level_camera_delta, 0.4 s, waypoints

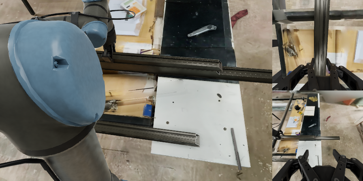R 343 308 260, 6 85 52, 99 0 -12, 88. L -150 677 529, 0 100 1, 14 -1 99, 47. Camera 809, -6 89 46, 100 6 0

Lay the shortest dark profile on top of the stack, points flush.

L500488499500500500509
